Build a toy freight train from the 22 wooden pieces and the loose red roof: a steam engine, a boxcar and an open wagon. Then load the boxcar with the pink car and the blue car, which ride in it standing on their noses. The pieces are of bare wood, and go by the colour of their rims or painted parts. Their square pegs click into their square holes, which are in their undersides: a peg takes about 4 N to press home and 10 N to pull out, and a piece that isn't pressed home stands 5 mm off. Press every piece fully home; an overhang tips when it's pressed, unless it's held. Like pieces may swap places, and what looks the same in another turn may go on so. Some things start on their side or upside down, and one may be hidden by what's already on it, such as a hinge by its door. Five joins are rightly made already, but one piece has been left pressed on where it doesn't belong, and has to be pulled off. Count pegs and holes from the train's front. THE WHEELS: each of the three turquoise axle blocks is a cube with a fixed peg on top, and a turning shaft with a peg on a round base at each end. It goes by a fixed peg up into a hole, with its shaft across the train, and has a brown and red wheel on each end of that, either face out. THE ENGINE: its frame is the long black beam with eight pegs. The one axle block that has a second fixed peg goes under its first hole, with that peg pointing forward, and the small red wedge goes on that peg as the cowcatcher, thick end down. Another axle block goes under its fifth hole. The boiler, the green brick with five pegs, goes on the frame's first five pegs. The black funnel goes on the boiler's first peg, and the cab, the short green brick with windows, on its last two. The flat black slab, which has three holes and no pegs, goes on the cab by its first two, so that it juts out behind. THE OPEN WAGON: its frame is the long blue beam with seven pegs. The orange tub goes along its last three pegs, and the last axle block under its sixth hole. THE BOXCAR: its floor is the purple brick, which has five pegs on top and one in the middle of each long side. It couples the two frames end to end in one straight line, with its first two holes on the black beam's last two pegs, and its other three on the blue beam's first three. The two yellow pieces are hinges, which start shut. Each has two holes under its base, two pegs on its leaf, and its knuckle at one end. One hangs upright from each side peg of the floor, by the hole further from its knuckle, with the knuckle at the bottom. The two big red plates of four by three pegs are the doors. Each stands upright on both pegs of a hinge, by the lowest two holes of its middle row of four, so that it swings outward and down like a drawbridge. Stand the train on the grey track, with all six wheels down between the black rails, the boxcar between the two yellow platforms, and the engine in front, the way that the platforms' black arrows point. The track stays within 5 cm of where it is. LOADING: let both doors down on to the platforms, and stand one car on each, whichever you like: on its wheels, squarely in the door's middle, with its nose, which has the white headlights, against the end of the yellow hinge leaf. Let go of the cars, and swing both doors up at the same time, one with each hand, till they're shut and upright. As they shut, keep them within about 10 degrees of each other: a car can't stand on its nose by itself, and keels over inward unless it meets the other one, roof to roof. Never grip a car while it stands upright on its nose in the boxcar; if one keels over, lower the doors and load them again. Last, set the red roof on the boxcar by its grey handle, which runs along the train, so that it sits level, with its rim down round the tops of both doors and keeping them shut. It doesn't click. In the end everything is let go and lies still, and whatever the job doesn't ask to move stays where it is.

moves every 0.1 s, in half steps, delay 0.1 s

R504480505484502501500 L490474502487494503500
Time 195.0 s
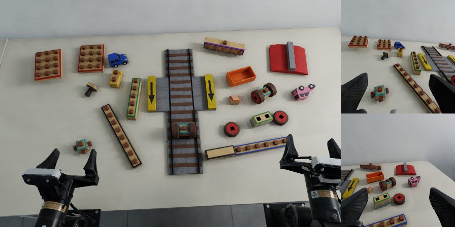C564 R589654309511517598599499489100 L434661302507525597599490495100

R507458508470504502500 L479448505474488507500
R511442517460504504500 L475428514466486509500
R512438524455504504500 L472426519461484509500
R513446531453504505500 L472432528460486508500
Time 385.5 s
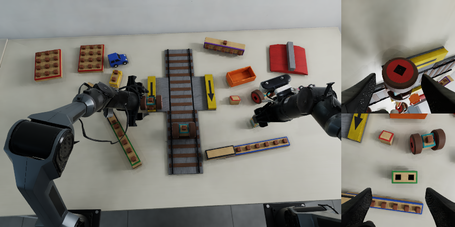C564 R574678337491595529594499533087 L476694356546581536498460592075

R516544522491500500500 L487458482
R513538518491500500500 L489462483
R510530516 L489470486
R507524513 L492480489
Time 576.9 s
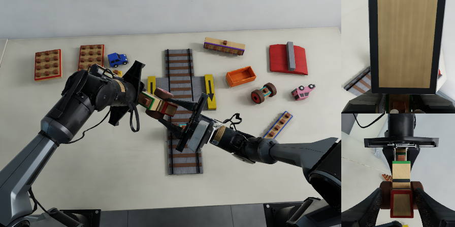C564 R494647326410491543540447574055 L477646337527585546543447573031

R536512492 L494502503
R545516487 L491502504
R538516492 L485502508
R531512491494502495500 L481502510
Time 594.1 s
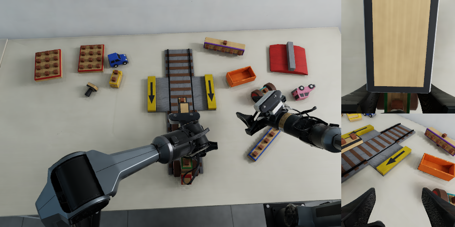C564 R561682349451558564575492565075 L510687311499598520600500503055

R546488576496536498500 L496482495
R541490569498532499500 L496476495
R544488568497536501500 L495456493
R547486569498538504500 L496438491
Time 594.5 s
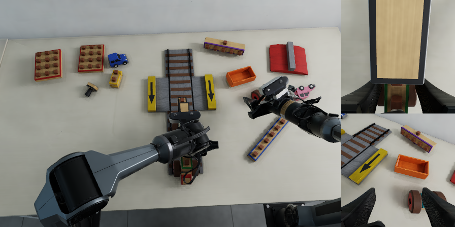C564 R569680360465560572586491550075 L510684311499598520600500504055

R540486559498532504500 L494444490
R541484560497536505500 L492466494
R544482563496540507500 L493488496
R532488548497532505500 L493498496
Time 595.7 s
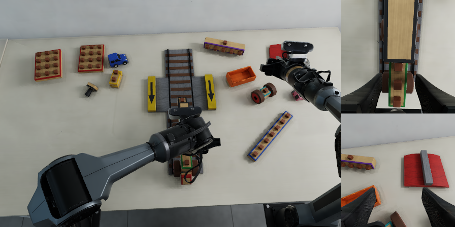C564 R592671385510564576598507481075 L510677310498598519600501504055

R511498526490542524500
R507502522488540523500
R500506518486540527500
R494508515485540528500
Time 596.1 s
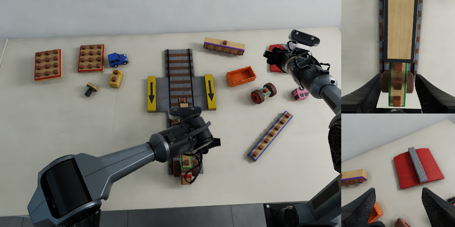C564 R594671388518571568589517458075 L510677310498598519600501504055

R486510511484540530500
R478510507484538530500
R470512502484536530500
R463514501483534532500
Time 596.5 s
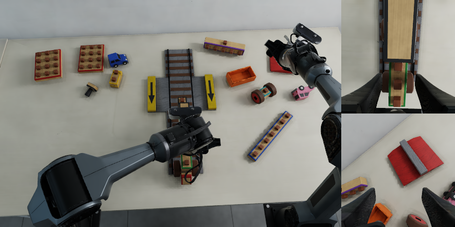C564 R593672389521578559576525440075 L510677310498598519600501504055

R454516499481532533500
R448516496478532534500
R440516489475530535500
R433516486475528535500
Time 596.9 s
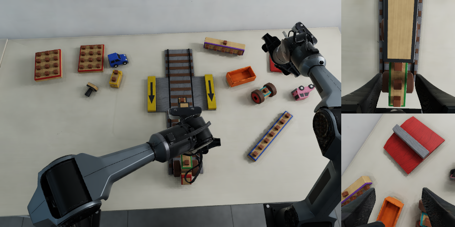C564 R585674388515588545556530423075 L510677310498598519600501504055

R426516482474526534500
R420516481473524535500
R413514477470522536500
R412512475469518534500
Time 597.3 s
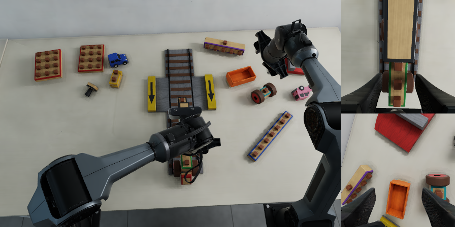C564 R576676385504595532541528413075 L510677310498598519600501504055

R434508479478512525500
R452524489485506515500
R464536500490504511500
R470542505492502507500
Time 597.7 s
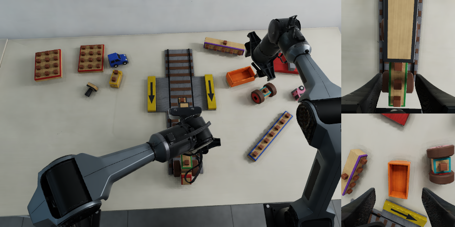C564 R568679383496597522533523408075 L510677310498598519600501504055

R474538507495502506500
R477524506
R480518508
R484518510
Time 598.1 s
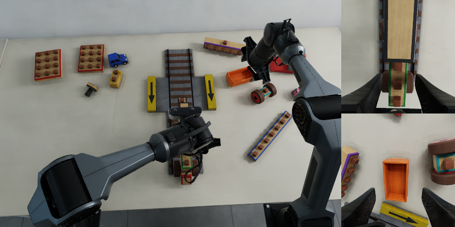C564 R566683383494598520531520407075 L510677310498598519600501504055

R486522509
R486526506
R486528506
R486528506
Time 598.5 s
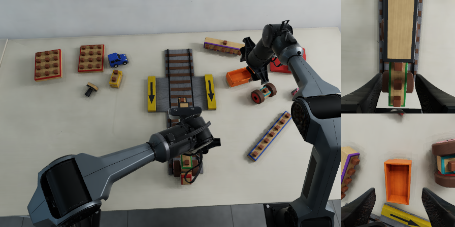C564 R566686384494598520531521407075 L510677310498598519600501504055

R487522504
R487514503
R486510502
R487508503
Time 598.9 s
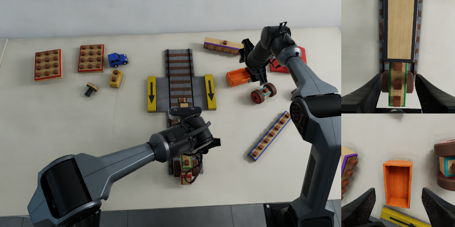C564 R566687384494598520531521407075 L510677310498598519600501504055

R487508503
R487508503
R487508503
R487508503
R488506501
R492502503
hold
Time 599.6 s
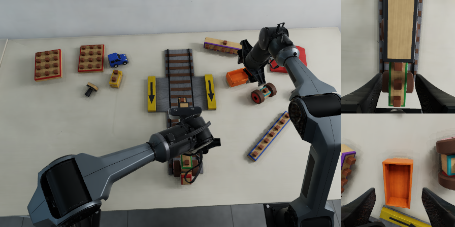C564 R564688384494598520531521407075 L510677310498598519600501504055

hold
hold
R498516504
R497532505
R496540507
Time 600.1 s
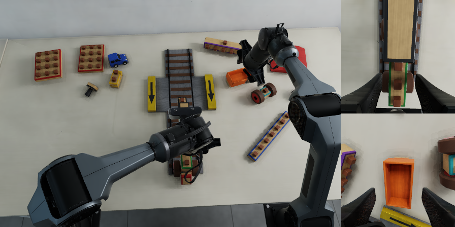C564 R564691385493598521531522408075 L510677310498598519600501504055

R497532501
R497528501
R499522502
R499522502
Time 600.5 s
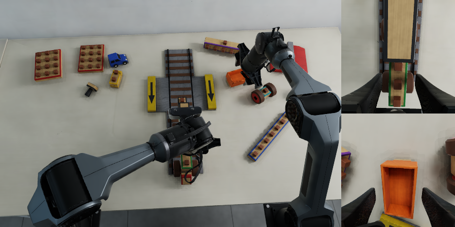C564 R564695386493598521531522407075 L510677310498598519600501504055

R500522500
R498522499
R498522499
R497522501
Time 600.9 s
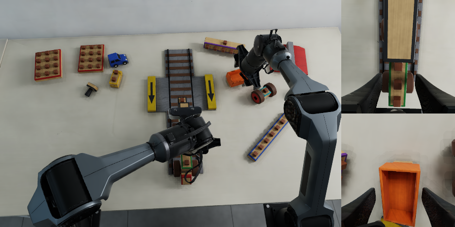C564 R564698386493598521531522407075 L510677310498598519600501504055

R498516499
R499510497
R501504498
hold
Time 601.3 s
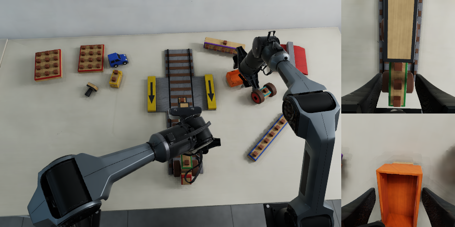C564 R563700387493598521531522407075 L510677310498598519600501504055

R502502496
R499502497
R499502497
R502502496
R502502496
R501502498
R501502498
R502502496
R502502496
R501502498497498501460
R501502498497498501460
R502502496498498499460
R500500496498498499460
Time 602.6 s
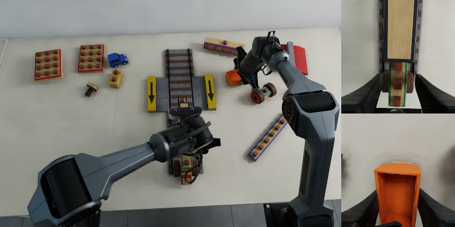C564 R563700387493598520531522407055 L510677310498598519600501504055

R500500496498498499460
R502500496498498499460
R502500496
R502500496
R502500496
R502500496
R502500496
hold
R507456495 L480462499510504489500
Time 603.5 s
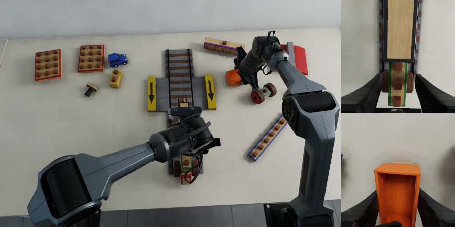C564 R563700387493598520531522407055 L510677310498598519600501504055

R514412491500498500490 L459426497520506479500
R535392471504488500490 L451412504528510472500
R559384456510480498490 L452416518534512468500
R569408445510478498490 L461436527534512473500
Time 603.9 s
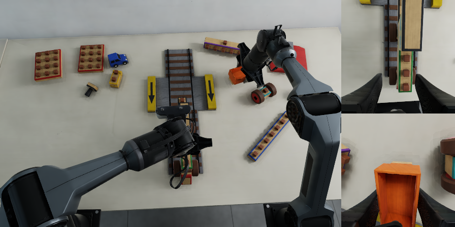C564 R566687382492598520537521410055 L502664308512595529599488500055

R567436440505478498490 L470452527532512478500
R557452437504480497490 L476460526528512481500
R552464434503478499490 L478464525529512483500
R549470431503478499490 L481466524531512484500
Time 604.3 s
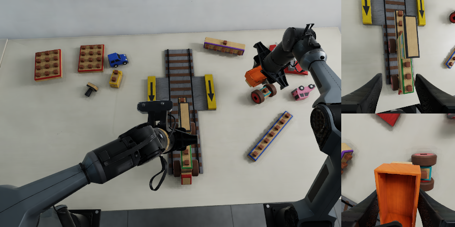C564 R577678370490598519550522416055 L497656312526587543597476490055

R547474430503478499490 L483468525531512484500
R545482426503478499490 L485468524531512484500
R543490425503478499490 L485468524531514487500
R540496426503478499490 L488468523531514487500
